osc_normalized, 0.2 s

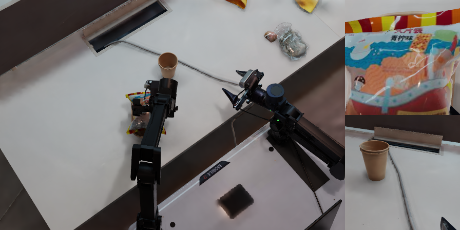R 240 -249 130, 95 26 -15, 27 -96 7, 88. L 349 60 89, 49 12 -86, -45 -81 -37, 87. Camera -239 388 1550, 32 -24 -91, -60 -80 0

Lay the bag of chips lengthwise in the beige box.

[0.000, 0.000, 0.000, 0.000, 0.000, 0.000, -1.00, 0.000, -0.004, -0.002, 0.000, 0.000, 0.000, -1.00]
